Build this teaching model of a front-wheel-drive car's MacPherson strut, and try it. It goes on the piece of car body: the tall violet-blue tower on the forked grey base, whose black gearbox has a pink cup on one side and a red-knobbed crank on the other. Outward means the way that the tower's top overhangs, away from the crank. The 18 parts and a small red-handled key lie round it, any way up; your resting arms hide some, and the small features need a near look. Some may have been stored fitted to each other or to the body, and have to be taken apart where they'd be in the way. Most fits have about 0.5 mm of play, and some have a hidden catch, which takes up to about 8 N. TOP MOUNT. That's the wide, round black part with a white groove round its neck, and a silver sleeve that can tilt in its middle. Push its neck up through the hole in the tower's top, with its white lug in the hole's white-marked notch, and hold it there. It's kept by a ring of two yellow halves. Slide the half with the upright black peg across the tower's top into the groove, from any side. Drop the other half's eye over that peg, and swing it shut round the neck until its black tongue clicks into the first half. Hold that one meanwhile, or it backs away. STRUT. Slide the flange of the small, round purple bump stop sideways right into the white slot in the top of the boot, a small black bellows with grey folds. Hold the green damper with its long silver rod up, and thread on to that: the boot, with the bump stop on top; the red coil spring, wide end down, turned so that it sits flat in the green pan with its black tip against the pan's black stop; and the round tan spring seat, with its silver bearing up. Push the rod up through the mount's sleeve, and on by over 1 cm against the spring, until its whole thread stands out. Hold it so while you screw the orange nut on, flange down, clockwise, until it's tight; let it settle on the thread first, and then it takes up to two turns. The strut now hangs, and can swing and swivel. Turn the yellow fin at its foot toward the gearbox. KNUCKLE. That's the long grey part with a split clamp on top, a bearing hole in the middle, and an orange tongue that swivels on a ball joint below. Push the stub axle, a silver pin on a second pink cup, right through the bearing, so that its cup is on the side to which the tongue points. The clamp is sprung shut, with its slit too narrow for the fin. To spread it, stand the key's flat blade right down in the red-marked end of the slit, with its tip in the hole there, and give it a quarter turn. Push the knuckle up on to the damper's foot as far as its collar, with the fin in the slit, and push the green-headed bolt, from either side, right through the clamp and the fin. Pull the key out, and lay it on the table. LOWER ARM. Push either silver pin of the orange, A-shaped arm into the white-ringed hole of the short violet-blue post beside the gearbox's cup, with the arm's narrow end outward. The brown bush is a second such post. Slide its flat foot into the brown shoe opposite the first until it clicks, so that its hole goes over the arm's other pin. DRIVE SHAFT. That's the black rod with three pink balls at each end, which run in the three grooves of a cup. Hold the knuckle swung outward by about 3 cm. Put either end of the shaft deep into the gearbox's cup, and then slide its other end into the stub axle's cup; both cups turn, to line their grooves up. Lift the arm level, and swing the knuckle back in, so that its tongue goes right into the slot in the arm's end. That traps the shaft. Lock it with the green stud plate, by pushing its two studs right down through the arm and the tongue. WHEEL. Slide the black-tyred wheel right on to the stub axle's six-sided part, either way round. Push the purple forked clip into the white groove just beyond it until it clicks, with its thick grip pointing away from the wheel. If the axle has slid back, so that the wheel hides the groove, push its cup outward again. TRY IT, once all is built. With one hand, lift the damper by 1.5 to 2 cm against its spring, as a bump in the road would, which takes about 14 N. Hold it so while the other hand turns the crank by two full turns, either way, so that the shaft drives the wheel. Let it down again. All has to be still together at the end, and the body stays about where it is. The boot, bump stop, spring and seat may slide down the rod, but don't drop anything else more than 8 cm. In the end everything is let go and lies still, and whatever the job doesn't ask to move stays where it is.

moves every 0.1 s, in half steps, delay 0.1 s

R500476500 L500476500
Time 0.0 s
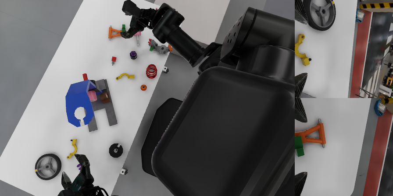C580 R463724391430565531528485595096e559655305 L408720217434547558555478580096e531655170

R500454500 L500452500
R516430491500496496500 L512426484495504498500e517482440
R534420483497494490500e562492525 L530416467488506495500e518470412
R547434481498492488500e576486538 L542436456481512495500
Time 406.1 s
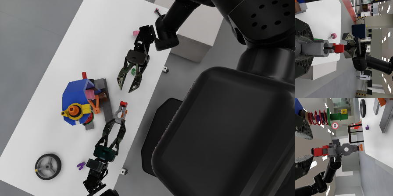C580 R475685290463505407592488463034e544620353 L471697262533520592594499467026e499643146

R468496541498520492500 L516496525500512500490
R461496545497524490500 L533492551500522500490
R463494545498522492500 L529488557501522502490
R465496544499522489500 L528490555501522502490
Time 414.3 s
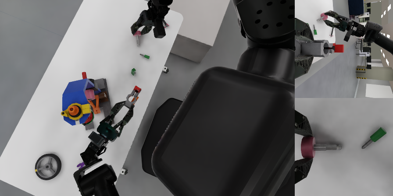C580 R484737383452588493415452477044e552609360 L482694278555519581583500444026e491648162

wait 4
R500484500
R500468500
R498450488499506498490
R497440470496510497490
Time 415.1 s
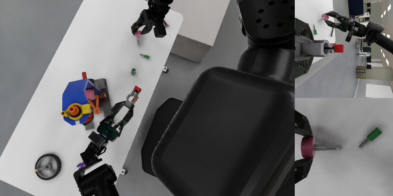C580 R485734381454588493414454478044e555606361 L482694278555519581583500444026e491648162

R494454469496506500490
R497468463495510498490
R501476444493516492490
R501474428492516493490
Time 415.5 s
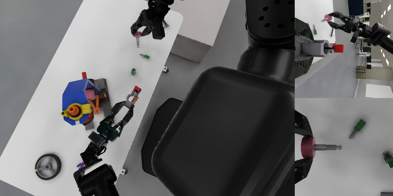C580 R485726374457590493411456486044e563600363 L482694278555519581583500444026e491648162

R499474428490514494490
R502476430491516491490
R502476433492516493490
R501474428490514494490
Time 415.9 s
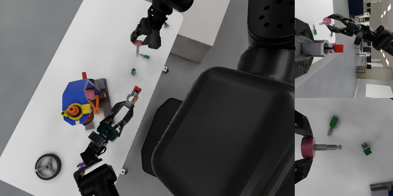C580 R486722359462592492408462500044e568597364 L482694278555519581583500444026e491648162

R504476429491516491490
R504476429491516491490
R503476427492514493490
R504478429492516493490
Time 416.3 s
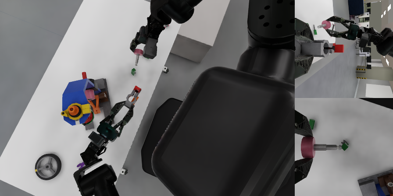C580 R488718345467594491406468513044e569595364 L482694278555519581583500444026e491648162

R505480426491516491490
R504478425491514491490
R501478424491514491490
R499478425491514491490
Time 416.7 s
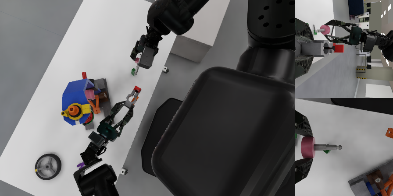C580 R489714331472595489407476527044e567596364 L482694278555519581583500444026e491648162

R499476425490514494490
R499476425490514494490
R500478427491514491490
R499478428492514493490
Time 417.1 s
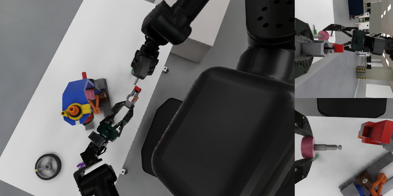C580 R491710317477596485410485540044e562599363 L482694278555519581583500444026e491648162

R496480436493512495490
R498484446493508495490
R497486458495508496490
R498490471496506497490
